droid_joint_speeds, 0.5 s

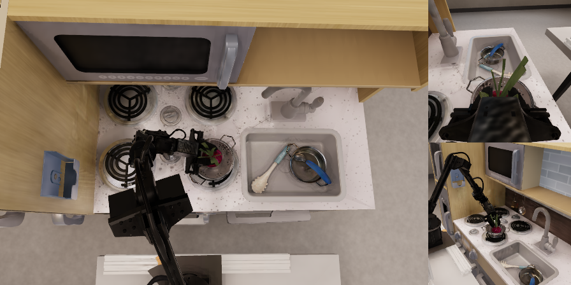R joints 18 37 20 -57 79 150, 294 -47 144, -11 -89 -44, -99 12 0, 23. Camera 149 2 917, 22 -7 -97, -1 -100 7

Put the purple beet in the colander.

[0.01, 0.02, 0.00, -0.01, 0.01, 0.03, 0.32]
